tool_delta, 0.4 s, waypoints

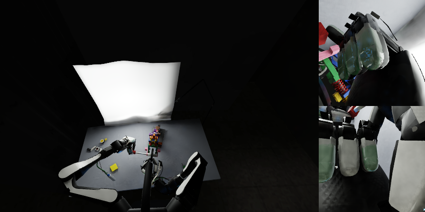R -53 1068 310, 6 67 74, 99 7 -14, 15, tips 44 90 63, 48 53 71, 19 76 -1, 32 72 -13, 47 73 -29. L -210 1072 373, 42 80 -43, 11 42 90, 18, tips 15 -93 65, 20 -51 71, 9 -76 -4, 27 -74 -14, 44 -77 -30. Camera 1200, 1 78 63, 100 -1 0

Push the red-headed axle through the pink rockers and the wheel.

R502502501502500499485t500500500 L493498504500498500482t500500500
